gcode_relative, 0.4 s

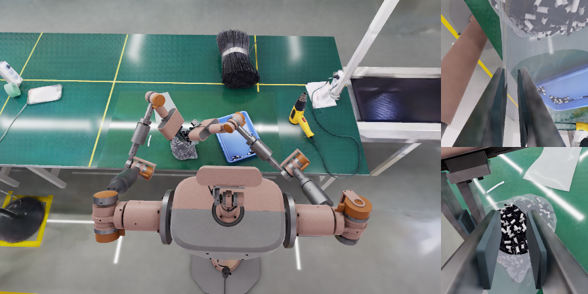R 512 199 211, 33 69 -64, 80 -56 -20, 19. L 481 236 172, -26 -40 -88, 93 -36 -10, 8. Camera -189 6 1354, 47 3 -88, 3 -100 -1

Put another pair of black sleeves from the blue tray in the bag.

T1 G91 G1 X-10.6 Y-17.1 Z13.0 A-2.1 B1.6 C-1.8 S22.5
T2 G91 G1 X0.0 Y0.0 Z0.0 A0.0 B0.0 C0.0 S3.1
